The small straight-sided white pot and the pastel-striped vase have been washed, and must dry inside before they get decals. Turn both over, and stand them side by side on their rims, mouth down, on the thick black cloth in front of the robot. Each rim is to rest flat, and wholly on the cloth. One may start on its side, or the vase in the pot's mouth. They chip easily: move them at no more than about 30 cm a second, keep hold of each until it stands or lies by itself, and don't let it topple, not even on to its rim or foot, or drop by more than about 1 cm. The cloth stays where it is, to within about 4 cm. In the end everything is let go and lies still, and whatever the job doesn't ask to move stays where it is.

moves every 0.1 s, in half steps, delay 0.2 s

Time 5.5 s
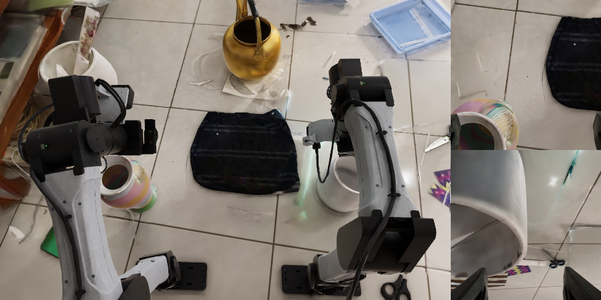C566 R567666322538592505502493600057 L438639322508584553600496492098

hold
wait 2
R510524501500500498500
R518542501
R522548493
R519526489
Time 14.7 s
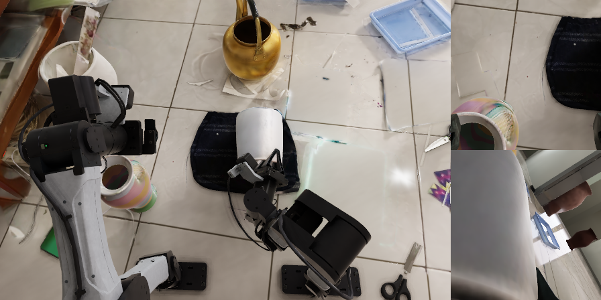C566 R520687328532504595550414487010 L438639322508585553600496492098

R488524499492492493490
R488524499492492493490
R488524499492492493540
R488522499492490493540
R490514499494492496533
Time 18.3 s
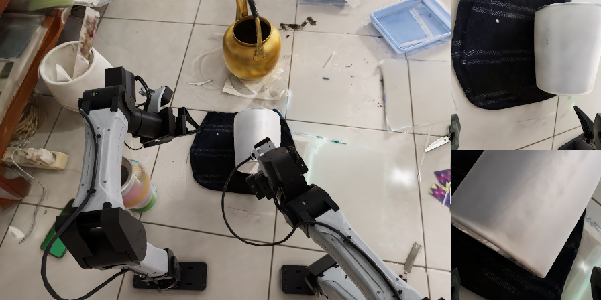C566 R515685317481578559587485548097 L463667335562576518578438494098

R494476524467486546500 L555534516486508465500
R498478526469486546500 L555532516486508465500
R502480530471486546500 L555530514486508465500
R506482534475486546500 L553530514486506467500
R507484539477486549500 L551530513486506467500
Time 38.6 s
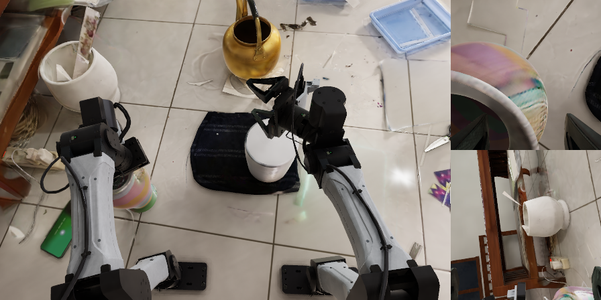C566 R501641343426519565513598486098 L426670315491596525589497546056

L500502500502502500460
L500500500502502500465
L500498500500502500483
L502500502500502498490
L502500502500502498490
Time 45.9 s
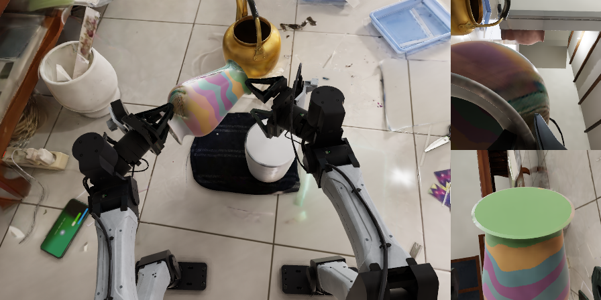C566 R498642345425519563513598487098 L459633336560498580498400499011

R467508546
R473498538
R480498533
R484502529
R486504525
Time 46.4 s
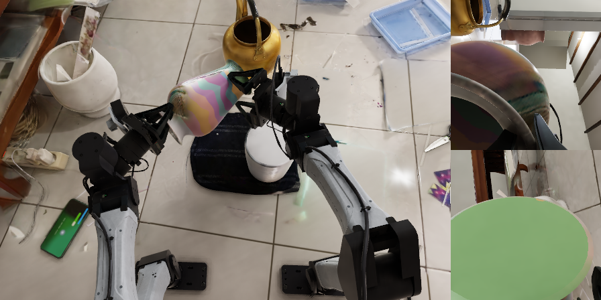C566 R490645353425520563515598488098 L459633337559498580498400499011

R488504523
R489504521
R493504518
R493504518
R491504519
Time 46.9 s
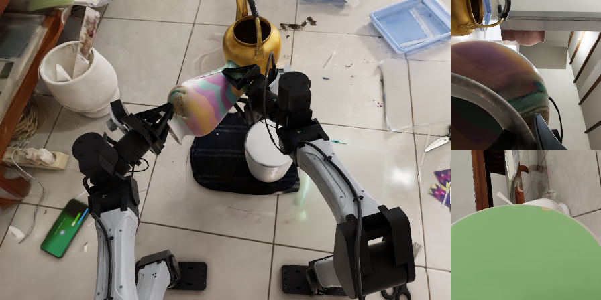C566 R487646356425520563516598488098 L459633337559498580498400499011

R493504518
R495502514498502502460
R499502512498502502460
R501506510496502502460
R501506510496502502460
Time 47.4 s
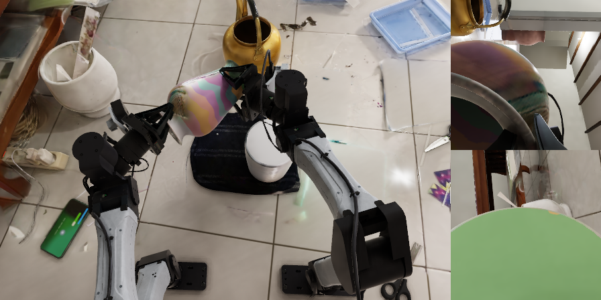C566 R486646357425519563516598489090 L459634337559498580498400499011

R501506510496502502460
R501506508
R504504506
R504504506 L502498498
R504504504 L502498498
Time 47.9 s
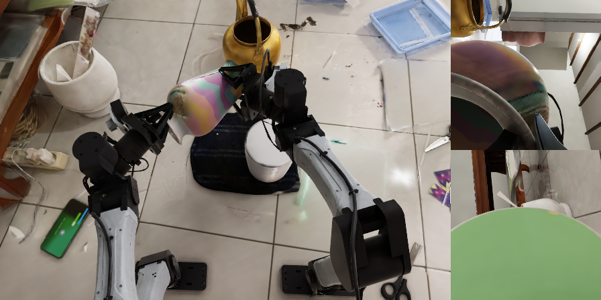C566 R485646357424519562516598489090 L459634337559498581498400499011

R504504504 L504498498
R504504504 L504498496
R504504504 L502498496
R504504504
R502482500500502504490 L502512498498502500540
R498462496503502510490 L502524502494502500540
R497438490509500513490 L500548504486502499532
R495402484519498515490 L497580508476500498506
R493400480521496513490 L488580497476498498500
R491400477523492514490 L475578486476496498500
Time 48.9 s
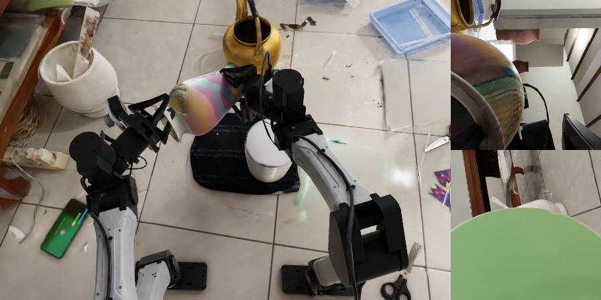C566 R486649359427523564513597481090 L460630336561494579498400494055

R488400475525490512490 L460576465476496498500
R488400473525488512490 L449576451478496497500
R486400471525486510490 L444580442478498497500
R484400469525486512490 L446588442474502494500
R484404469523486510490 L459594459472504492500
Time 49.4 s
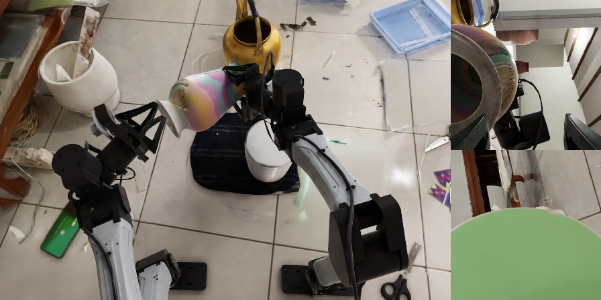C566 R487649360429522566512597480090 L452627327559494581500400493055

R484412469524490502490 L473588490480504507540
R484424473523496491490 L481580517484500523540
R485450481522506477490 L476570530493496540522
R490480493520516465490 L468570536497492550500
R500498506521524457490 L464574536494492556500
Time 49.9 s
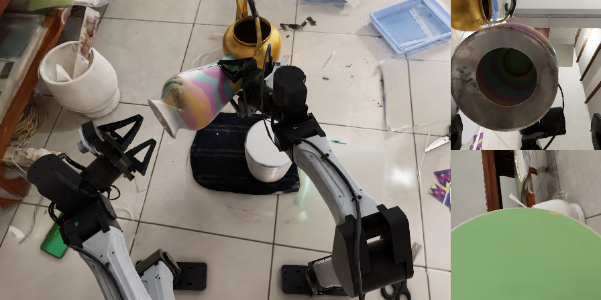C566 R483638355425516564512599490090 L447631322560504580506400501096

R507498512523530455490 L462578534490492557500
R513490515525532454490 L458580529488496559500
R515480513527534454490 L456582523484498559500
R517474511529532456490 L455582519482500561500
R519472511529532456490 L455582515480502561500
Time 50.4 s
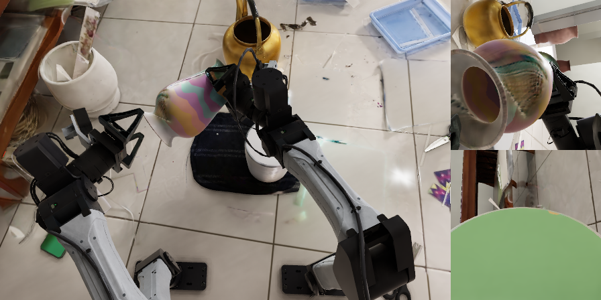C566 R479643355439530573537592493090 L443631326555521581537407500097

R521480511525532454490 L453582509478504559500
R523486512523534451490 L451584507474506556500
R525494512521534451490 L450584503470508556500
R525500514519532449490 L448582499468508554500
R527510516515532449490 L446582494466510554500
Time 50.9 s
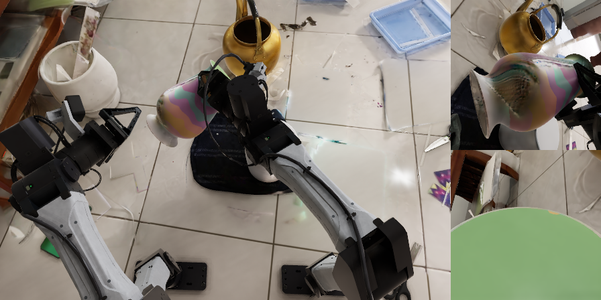C566 R478643354457535584560580497090 L437631327545540580566425500097

R525516518514534447490 L445582490466512554500
R523526518512534445490 L443580488465512552500
R521536517510534443490 L441580486463512552500
R523542516508532440490 L441578484461512550500
R525538514508534438490 L439578482457514549500
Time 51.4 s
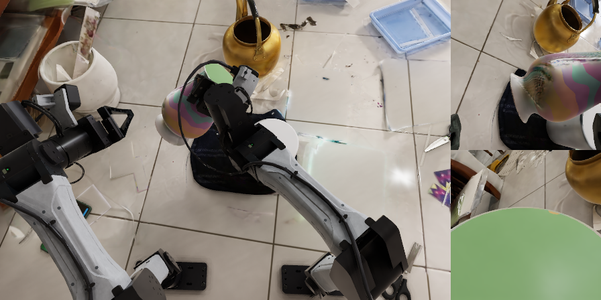C566 R478645354479536591579560494090 L428631327531559575589455499097

R525532512508534438490 L437576478455514547500
R525528510510534439490 L437574478455514547500
R527520510507528450490 L453576479460512533500
R530520508507526452490 L457576477458510529500
R529516510507526454490 L461576477456510525500
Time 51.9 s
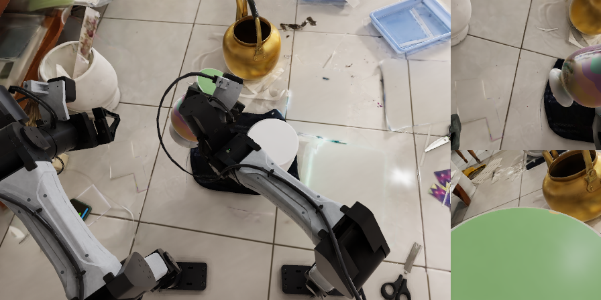C566 R477651354498535594592538488090 L419630327515571569599483496097

R526516508507526454490 L459574479456510523500
R522516507506522462490 L469576480459510517500
R522518505507524458490 L479578481461506507500
R522520503507526452490 L487578481464504502500
R522524503505526450490 L491578481464504498500
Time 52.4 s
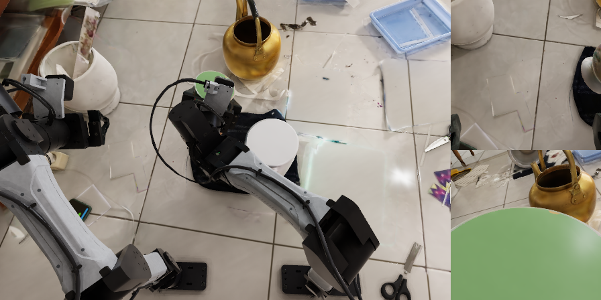C566 R477652354508530595595525484090 L414630326506575565600498494097

R524528502506528446490 L493578482466504496500
R524524500506530444490 L495578484466502494500
R526520498505528448490 L495568488470502494500
R528520498503526456490 L499552490478500495500
R532516500500522464490 L500528494488500497500
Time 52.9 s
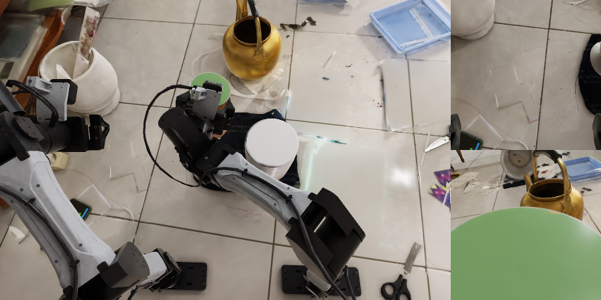C566 R476654354518524595597510479090 L413636324507582557600497493097

R532516498498520470490 L502512494
R528518500498518472490 L502504496
R526520500498518474490 L502502498
R524518500497516478490
R522510497499514484490
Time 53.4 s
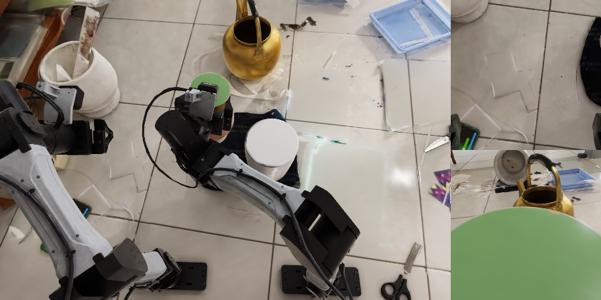C566 R477656355524522595597501475090 L413640323508585553600495493097

R518498497501510490490
R514496497502508494490
R510498499
R504500498
hold
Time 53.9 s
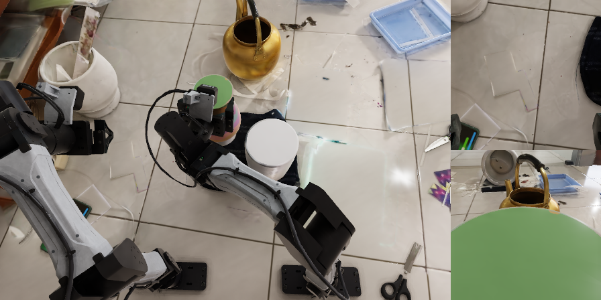C566 R480656355530520593595495471090 L413640323508585553600495493097

hold
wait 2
R500518496
R502532494
R503548490
R507568484494500496490
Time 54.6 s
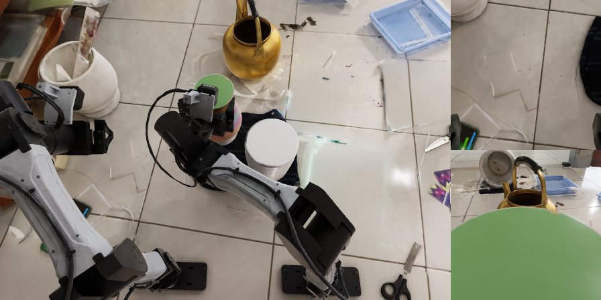C566 R480656355530518594595499470090 L413640323508585553600495493097

R505574486494500496490
R503572490494500496490
R502564494494500496490
R504560494494500496490
R505554492
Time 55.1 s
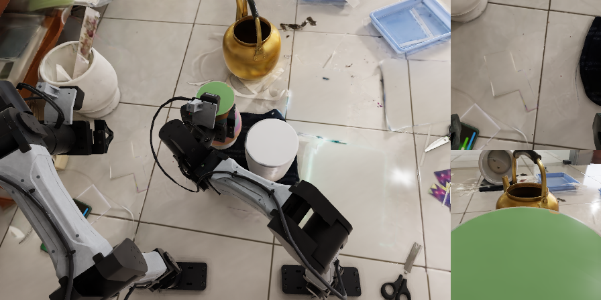C566 R480664354530519594595497470090 L413640323508585553600495493097

R505550492
R505548492
R503548492494498496490
R505548492492498495490
R503548492492498495490
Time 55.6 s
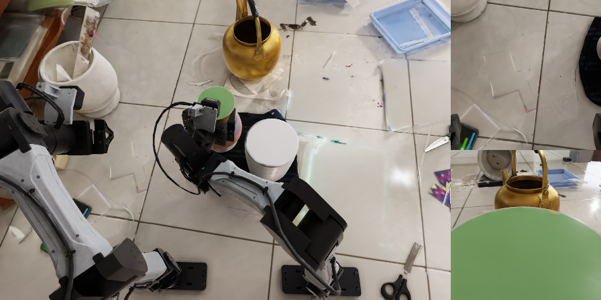C566 R480668354530519594595497470090 L413640323508585553600495493097

R503544492492498495490
R503540492494498496490
R503536492494498496490
R503534492494498496490
R503534492494498496490
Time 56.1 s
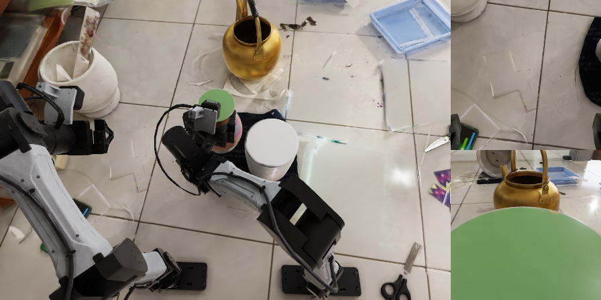C566 R480670354530519593595496470090 L413640323508585553600495493097

R503534492494498496490
R503534492494496496490
R502532494492496495490
R502532496492496495490
R502530496492496497490
